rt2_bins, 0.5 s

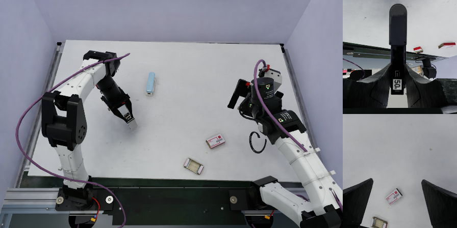R 286 -255 219, 81 -8 -58, -23 -95 -20, 94. L 277 164 127, -24 -31 -92, 57 -81 12, 24. Camera -175 12 948, 49 -1 -87, 0 -100 1

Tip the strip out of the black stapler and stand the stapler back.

0 128 128 128 128 128 128 0 97 100 118 118 169 148 255
